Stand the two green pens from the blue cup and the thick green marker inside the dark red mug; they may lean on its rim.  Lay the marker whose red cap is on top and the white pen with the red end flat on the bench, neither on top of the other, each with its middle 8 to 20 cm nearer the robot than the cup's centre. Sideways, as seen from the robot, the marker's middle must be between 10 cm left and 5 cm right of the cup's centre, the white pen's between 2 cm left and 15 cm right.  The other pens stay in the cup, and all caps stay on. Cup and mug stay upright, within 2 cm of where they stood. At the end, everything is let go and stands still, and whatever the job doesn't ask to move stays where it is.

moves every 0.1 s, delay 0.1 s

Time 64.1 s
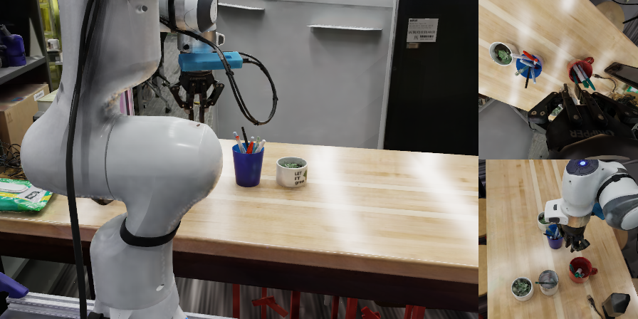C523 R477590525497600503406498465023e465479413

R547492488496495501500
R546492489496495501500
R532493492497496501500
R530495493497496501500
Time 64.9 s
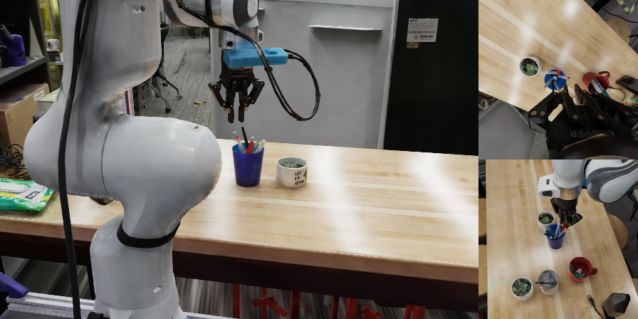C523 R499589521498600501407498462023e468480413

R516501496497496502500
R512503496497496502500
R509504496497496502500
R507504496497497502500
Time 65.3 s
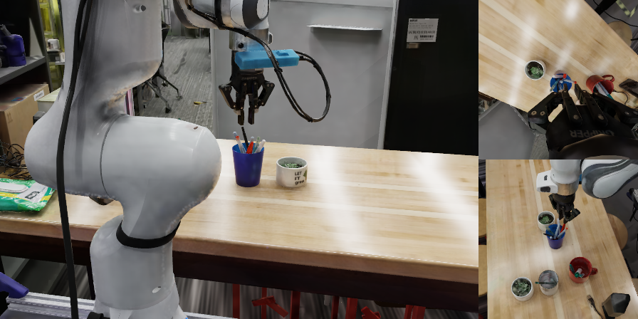C523 R504590520498600500408498461023e469480414

R507504497497497502500
R507503497498497501500
R506502498498497501500
R505500499498497501500
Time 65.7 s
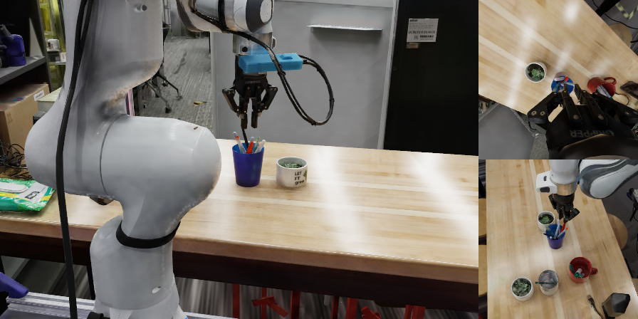C523 R505592519498600498408497461023e470481416

R503499499499497501500
R502498500499497501500
R502497500499497501500
R502497500499497501500
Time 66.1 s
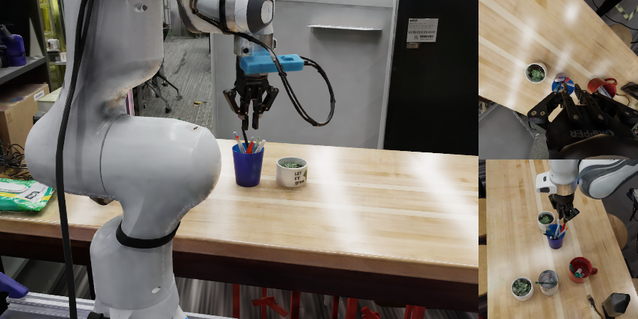C523 R506592519498600498408497460023e470481416

R502498499
hold
hold
R497500500
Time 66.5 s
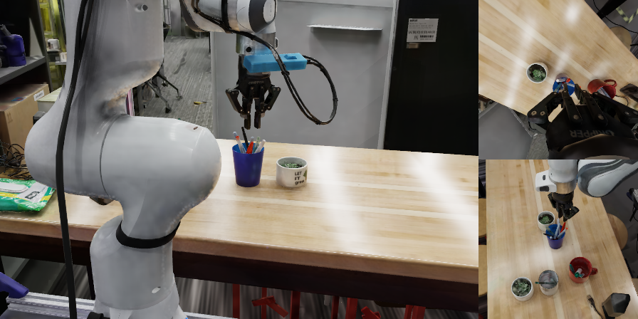C523 R507592519498600497409497458023e470481416

R497500501
R497500501
R498500500
R498500500
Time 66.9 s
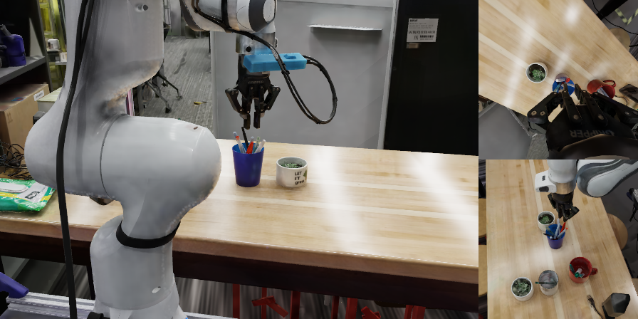C523 R507592519498600497410497458023e470481416

hold
hold
R499506498
R500513495499501501500
R501520494
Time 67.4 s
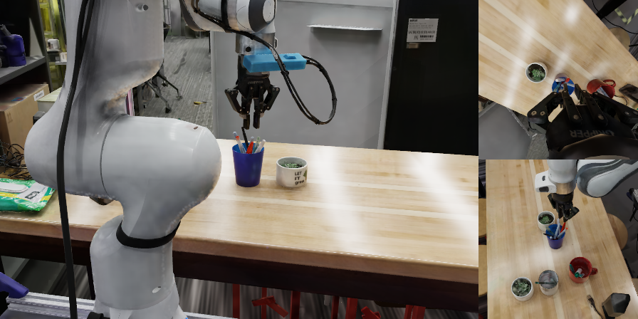C523 R506592519497600497409496458023e471481417

R501524494
R501524495
R501518497
R501515499
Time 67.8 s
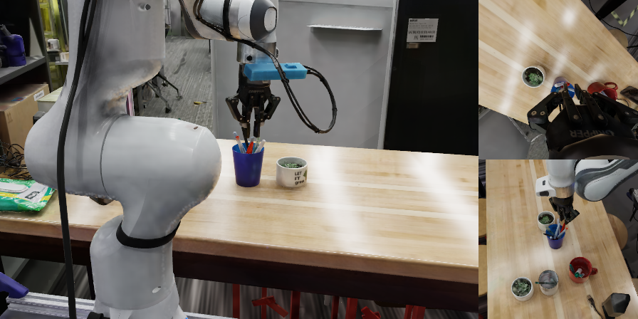C523 R507598517496600493409493459023e471482419

R501513500503500499500
R501512500503500499500
R500513500503500499500
R500512500503500499500
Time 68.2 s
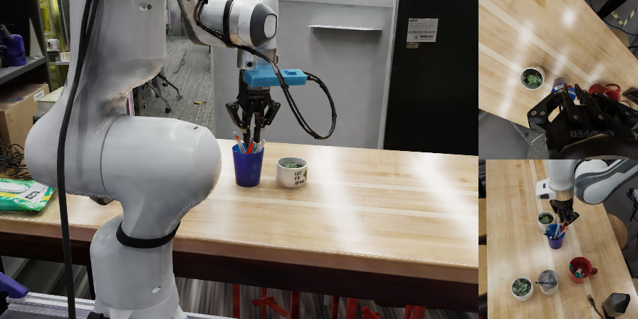C523 R507601517496600493409494459023e472483420

R500512500503500499500
R500511501503500499500
R500508501503500499500
R500506501503500499500
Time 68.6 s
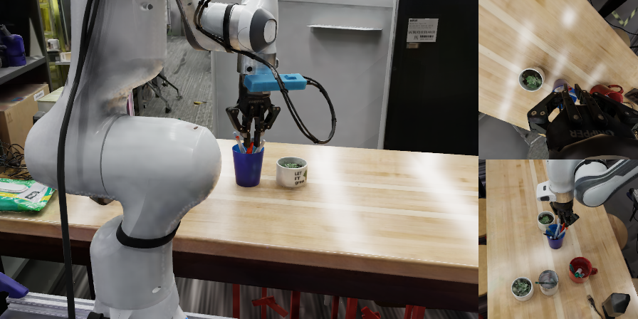C523 R507603517496600493409494459023e472483421

R500504501503500499494
R500504501503500499494
R500503501503500499500
R499503500
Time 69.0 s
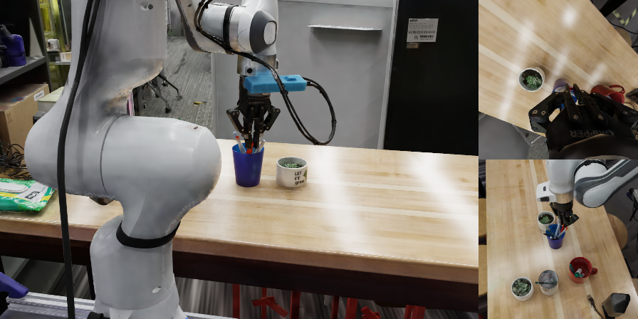C523 R507604517497600494409495459017e472483422

R499502499
R498500499
R498498499
R498497499
